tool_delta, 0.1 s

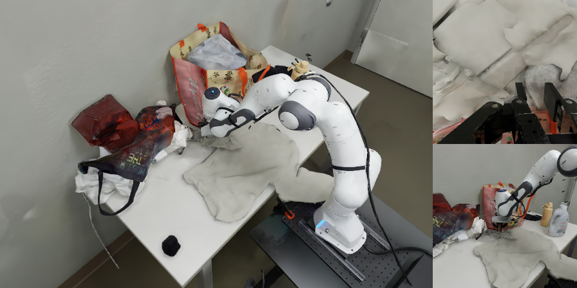R -25 1174 1080, -2 97 25, -99 1 -11, 25. Camera 1218, 0 76 65, 100 0 0

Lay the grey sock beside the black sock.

R498503514500499500501
